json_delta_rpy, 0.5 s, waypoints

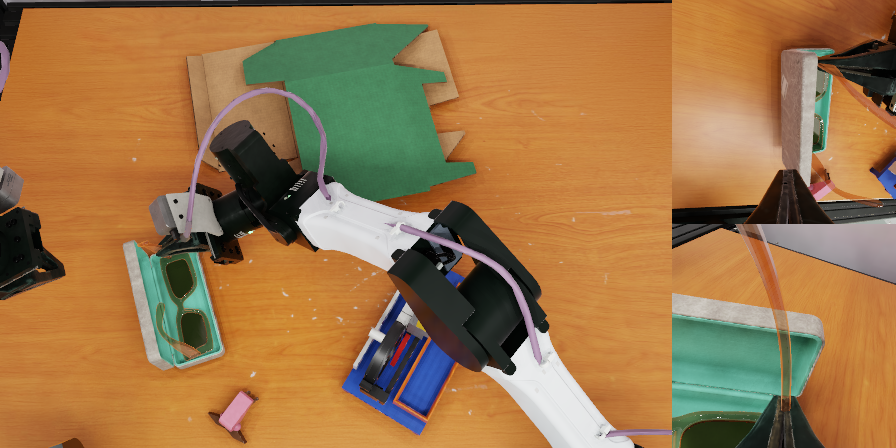R 301 233 54, -27 88 -38, 93 35 13, 3. L 229 315 180, 17 -33 -93, 30 -88 37, 0. Camera -7 -6 850, 40 2 -92, 0 -100 -2

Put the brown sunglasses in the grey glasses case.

{"right": {"position": {"x": 1.1, "y": -1.0, "z": -0.1}, "rotation": {"roll": 0.1, "pitch": -0.4, "yaw": 0.0}, "grip": 0.25}, "left": {"position": {"x": -0.2, "y": 0.0, "z": -0.3}, "rotation": {"roll": 0.0, "pitch": 0.0, "yaw": 0.1}}}
